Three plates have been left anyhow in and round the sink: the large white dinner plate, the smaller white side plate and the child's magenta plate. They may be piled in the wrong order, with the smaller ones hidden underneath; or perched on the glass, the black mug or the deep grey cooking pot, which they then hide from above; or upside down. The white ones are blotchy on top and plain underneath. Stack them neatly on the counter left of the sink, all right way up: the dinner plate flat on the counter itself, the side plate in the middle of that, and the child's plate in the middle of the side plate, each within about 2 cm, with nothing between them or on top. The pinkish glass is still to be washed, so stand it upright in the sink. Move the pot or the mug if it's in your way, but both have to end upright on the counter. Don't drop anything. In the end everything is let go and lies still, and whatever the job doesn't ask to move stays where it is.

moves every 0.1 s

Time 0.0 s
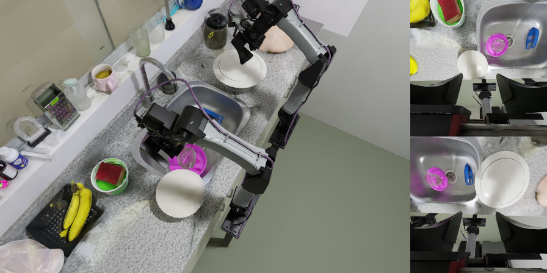C559 R542694463460589521549501587087 L470692353460588525555501584087

L505505511502506505500
L510509523504511511500
L514510532507516517500
L513501537509518523500
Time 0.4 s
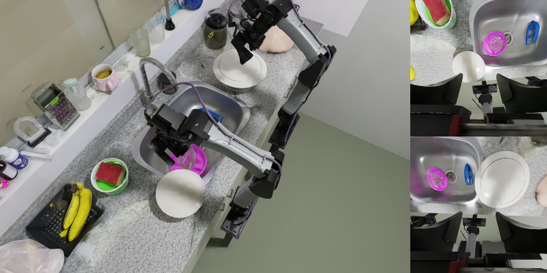C559 R542694463460589521549501587087 L475699359460586531563502577087

L507496538511518526500
L504496541511518526500
L502498541511517525500
L502497542511517525500
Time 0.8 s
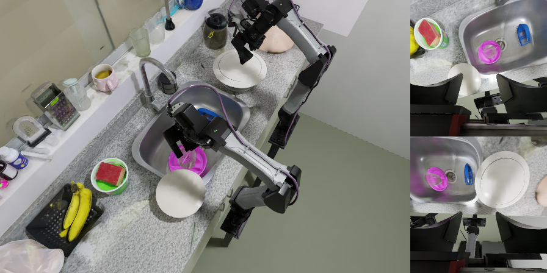C559 R542694463460589521549501587087 L482704370454576546577508563087

L501495541512517526500
L502493542513517526500
L502491542513517526491
L502489543513517526491
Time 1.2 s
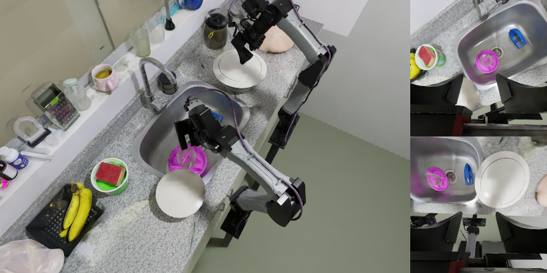C559 R542694463460589521549501587087 L487710381452563561586519548082

L502488544514517527487
L503487544514517527493
L504486544515518527488
L504483544515518526492
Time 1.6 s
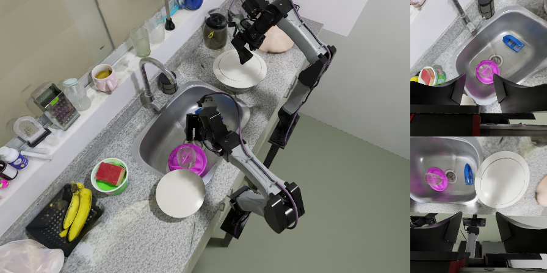C559 R542694463460589521549501587087 L492716392455551574589532532068

L505482544516518526488
L507481546516519526493
L509484547516520525488
L511487548515521524492
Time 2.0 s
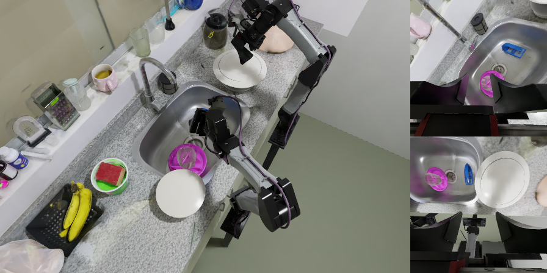C559 R542694463460589521549501587087 L495720403461537584586547520054

L513485548516522524488
L515483548517523524493
L516482548518523525488
L518481547518523525492
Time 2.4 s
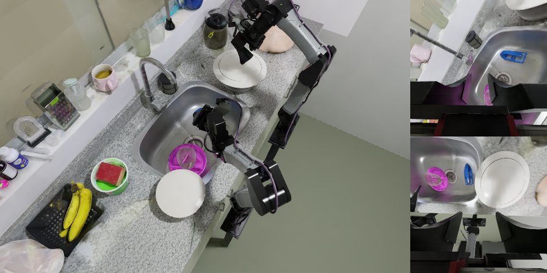C559 R542694463460589521549501587087 L498725415473525593580560507040

L519481545518524525491
L520480543519524524495
L521480542519524524500
L523482541519524524500
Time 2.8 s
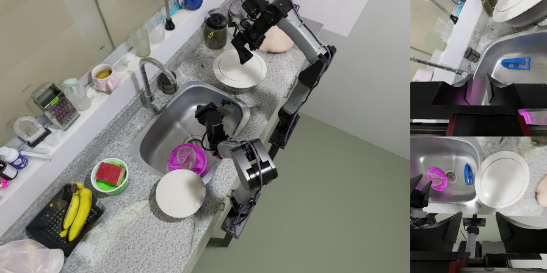C559 R542694463460589521549501587087 L502730426489514598569573497033

L524480540519525524500
L523476540520525525500
L523471541522525525500
L524473540522524525500
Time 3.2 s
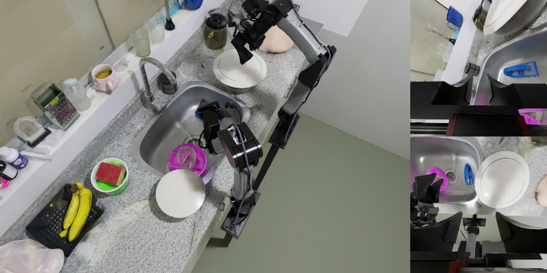C559 R542694463460589521549501587087 L506734436508505600554584492033

L525479537521524524500
L526483535519524524500
L526485533519524523500
L526488531518524523500
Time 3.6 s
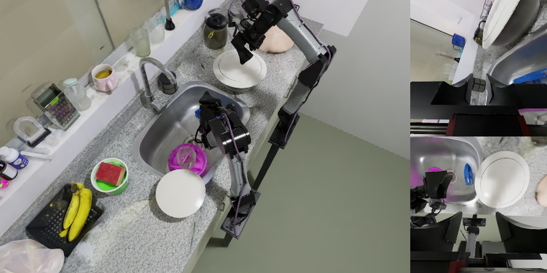C559 R542694463460589521549501587087 L510736447528495596536593494033

L522488521515519518500
L521492518513517516500
L521493516512516515500
L519496518511516514500
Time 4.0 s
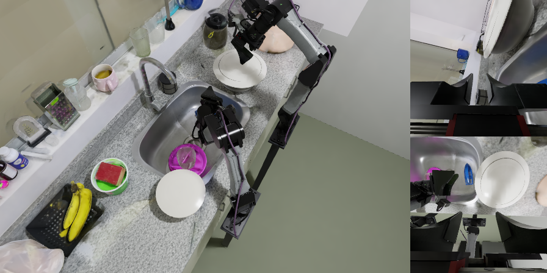C559 R542694463460589521549501587087 L513736453543490590523597499033

L516498512508512511500
L515498510507511510500
L514498509507510509500
L513499511507510508500
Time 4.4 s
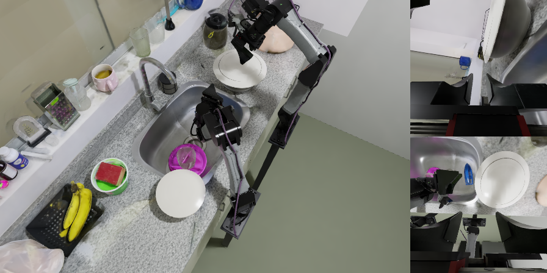C559 R542694463460589521549501587087 L515736456551489586516599503033

L513501510506509507500
L513502509505509507500
L513501509505509507500
L511501508505508507500
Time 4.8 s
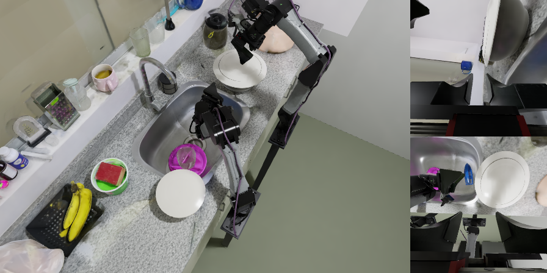C559 R542694463460589521549501587087 L516737458556489582511599506033

L509502506504506505500
L508503503502505503500
L508502502501504502500
L507500503501503502500
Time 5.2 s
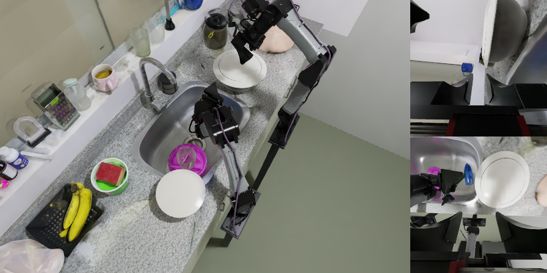C559 R542694463460589521549501587087 L517738459558489580509599507033

L506500503501503502500
L505501503501502501500
L503503502
L501503500
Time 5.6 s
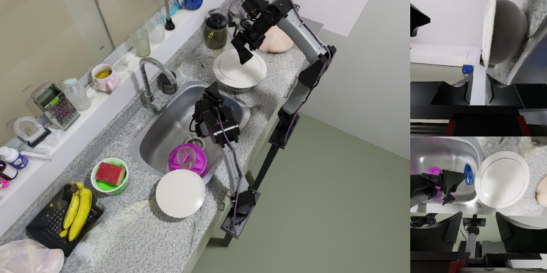C559 R542694463460589521549501587087 L518738459560489579508599508033

hold
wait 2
L503503503500502501500
L507507506500503501500
L510511509500504500500
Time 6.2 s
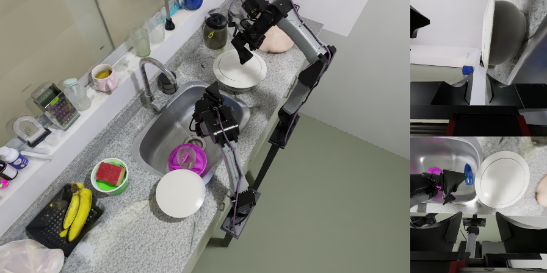C559 R542694463460589521549501587087 L519738460562489578507599509033

L511515510499505500500
L509511508499504500500
L506505506
L507500507
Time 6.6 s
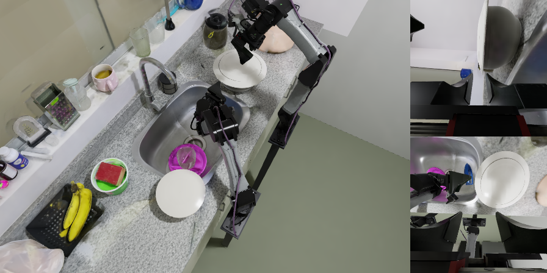C559 R542694463460589521549501587087 L522741463565489575507599509033

L509501510
L510502513
L510505514497499498500
L507507514497498498500
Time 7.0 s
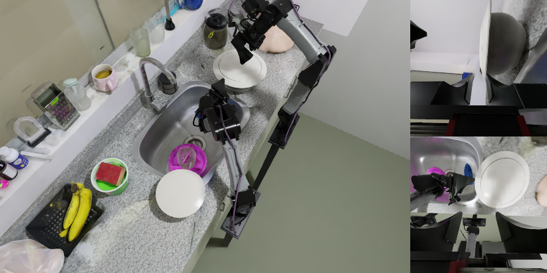C559 R542694463460589521549501587087 L527739465568488573506599511033

L503507513496497498500
L503508513496496498500
L503509511495497497500
L504508511496497497500
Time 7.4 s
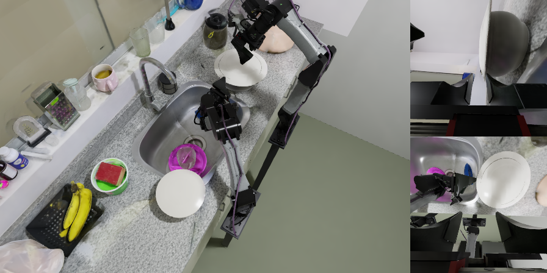C559 R542694463460589521549501587087 L528739468567488573506599512033

L504508511496497498500
L503508511496497498500
L500507511496496498500
L495507509496496498500
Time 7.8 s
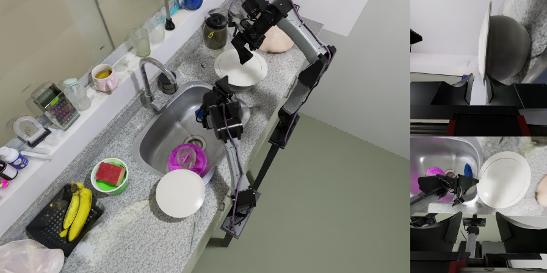C559 R542694463460589521549501587087 L531739470568488572506599511033

L494507507496495498500
L493508505496496498500
L493507505496496498500
L494507504497496498500
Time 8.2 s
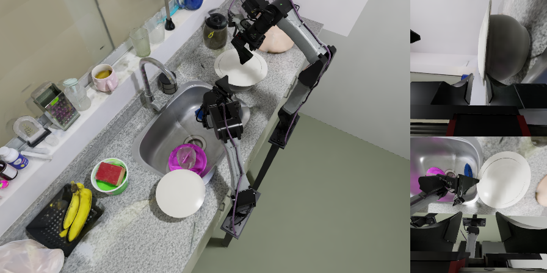C559 R542694463460589521549501587087 L531739470568488573506599510033

L494507504497496498500
L495506504497496498500
L496505503498498499500
L498502502
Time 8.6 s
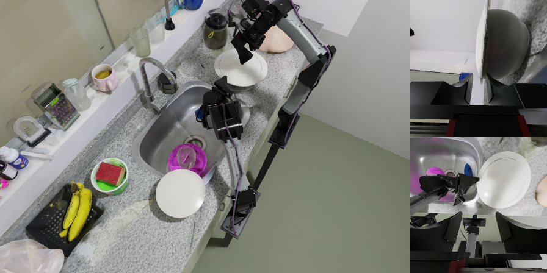C559 R542694463460589521549501587087 L530741471565489575507599508033

hold
hold
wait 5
L502499501
L503499502
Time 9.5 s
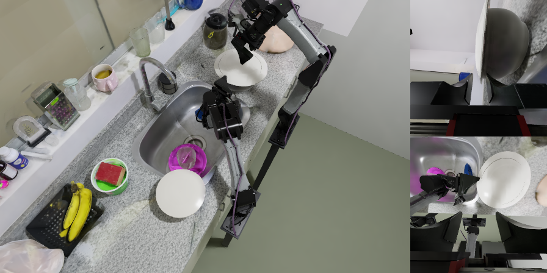C559 R542694463460589521549501587087 L529740471565489575507599508033

L503500502
L503501501
L502502500499500500468
L502503500499500500468
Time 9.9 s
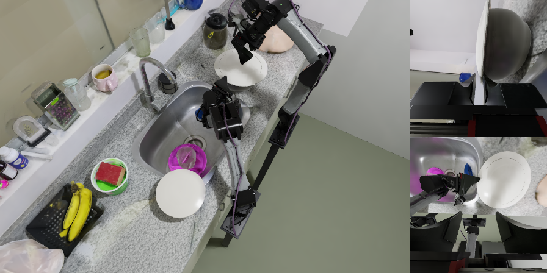C559 R542694463460589521549501587087 L530740472565489575507599508012

L502502500499500500484
L501501500499500499494
L501501499499500499494
L501501499499500499494
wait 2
L500496499500500498494
L500491499
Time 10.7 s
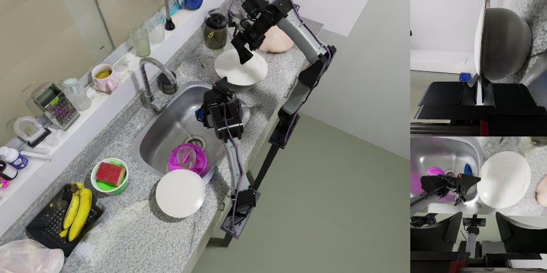C559 R542694463460589522549501587087 L530740472565489575507599508007

L500485499503500496494
L499479498505500494494
L498474496507500493494
L496472495509500493494
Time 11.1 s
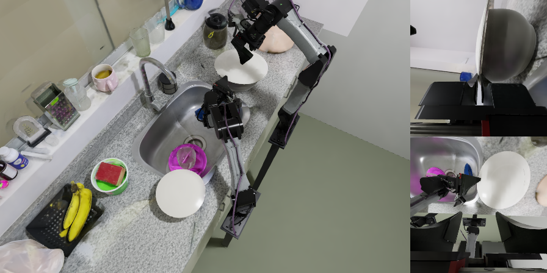C559 R542694463460589522549501587087 L530738472564485575511599510006

L494475493509500495495
L491478490508500496496
L490484489506500498496
L490490487505500500497
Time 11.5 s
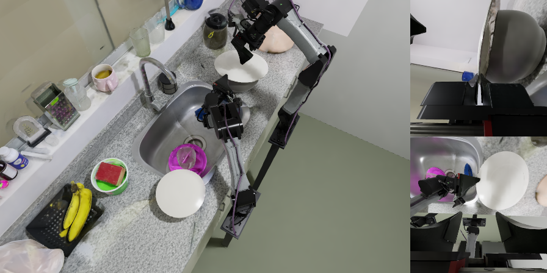C559 R542694463460589522549501587087 L530735471564481575515598512004

L489498488503500502497
L489504489502500503497
L490504491501500503497
L491508492501500503497
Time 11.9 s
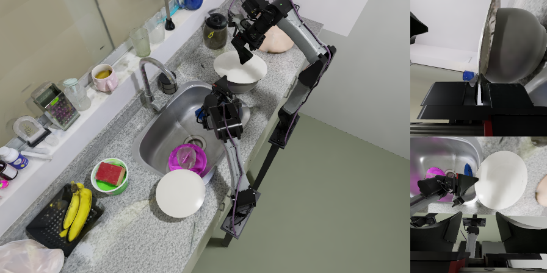C559 R542694463460589522549501587087 L529735470563480575515598513004

L492511493500500503497
L492513493500501503497
L492514493
L492516493
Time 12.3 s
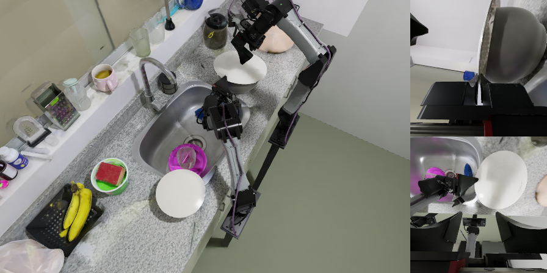C559 R542694463460589522549501587087 L529736470563480575513598515004

L492518494498501502497
L492519494497501502497
L492519494497501502497
L492519494497501502497
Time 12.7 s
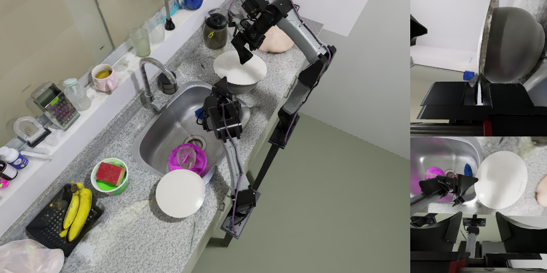C559 R542694463460589522549501587087 L529737469563480575513598515005

L492519495497501502497
L492517495497501502497
L492516495497501502497
L492515495497501502496
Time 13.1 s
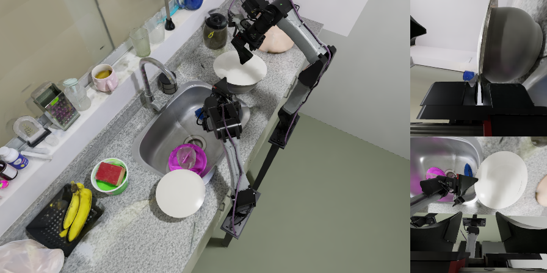C559 R542694463460589522549501587087 L529738469564480575513598515005

L492515495497501502496
L493514495497501501496
L495511496
L496508498
